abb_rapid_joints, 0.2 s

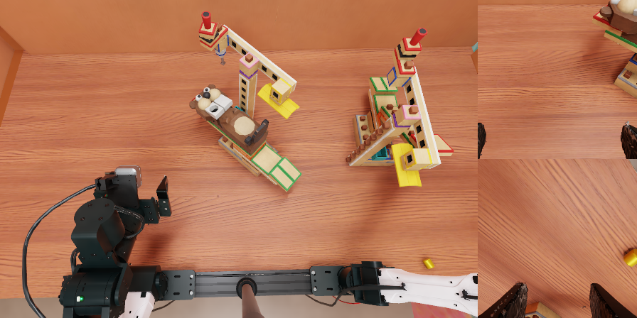R joints -92 109 96 -81 -19 40, 40 -594 151, 32 4 -95, -70 68 -21, 39. L joints -1 26 34 -40 2 0, 223 240 211, 85 -4 -52, -4 -100 1, 96. Camera 60 34 796, 34 -1 -94, -3 -100 0
T_ROB_R: MoveAbsJ [-91.7,109.1,95.7,-80.6,-18.5,39.6], vmax, fine, tool0;
T_ROB_R: g_MoveTo 39.0;
T_ROB_L: MoveAbsJ [-0.7,25.8,33.9,-39.7,2.0,0.2], vmax, fine, tool0;
T_ROB_L: g_MoveTo 95.6;

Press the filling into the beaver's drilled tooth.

T_ROB_R: MoveAbsJ [-95.8,107.3,87.9,-79.7,-19.9,41.2], vmax, fine, tool0;
T_ROB_R: g_MoveTo 38.6;
T_ROB_L: MoveAbsJ [0.1,26.8,34.8,-39.6,3.2,1.2], vmax, fine, tool0;
T_ROB_L: g_MoveTo 96.2;
